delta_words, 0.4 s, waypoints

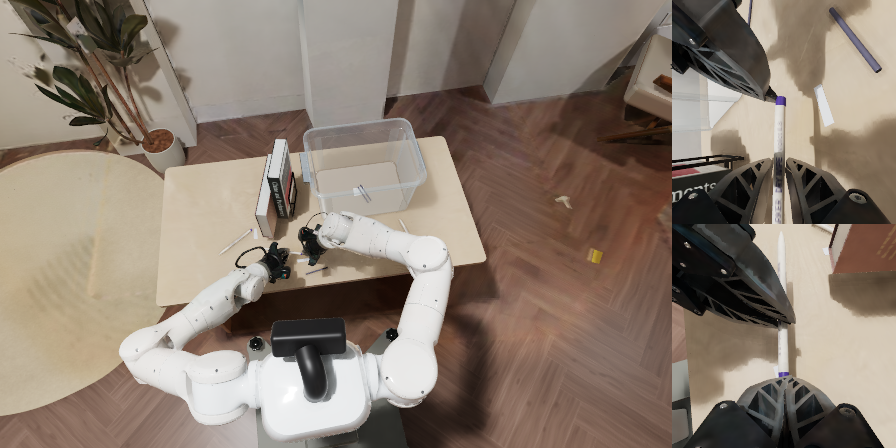R -120 1291 582, -52 85 8, 16 0 99, 0. L -182 1297 583, 39 62 68, -12 77 -63, 9. Camera 1360, 0 88 47, 100 0 0

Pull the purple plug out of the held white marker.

R left 1 near 1 tipaway 0 open 21 L right 0 tipaway 0 close 9
